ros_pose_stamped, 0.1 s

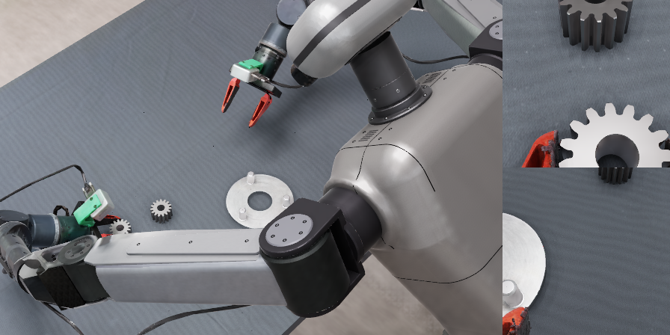R 444 -101 117, -12 82 -56, 99 14 0, 59. L 464 222 22, -26 -78 -56, -95 31 0, 42. Camera -291 652 1247, 43 -46 -78, -73 -68 0
right_pose: {position: {x: 0.4438, y: -0.1011, z: 0.1171}, orientation: {x: -0.580, y: -0.667, z: -0.305, w: 0.354}}
right_gripper: {position: 0.0590}
left_pose: {position: {x: 0.4644, y: 0.2218, z: 0.0219}, orientation: {x: 0.519, y: -0.716, z: 0.272, w: 0.380}}
left_gripper: {position: 0.0418}

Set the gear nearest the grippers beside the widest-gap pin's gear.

right_pose: {position: {x: 0.4440, y: -0.1011, z: 0.1170}, orientation: {x: -0.580, y: -0.667, z: -0.305, w: 0.354}}
right_gripper: {position: 0.0604}
left_pose: {position: {x: 0.4651, y: 0.2226, z: 0.0208}, orientation: {x: 0.523, y: -0.714, z: 0.272, w: 0.378}}
left_gripper: {position: 0.0000}
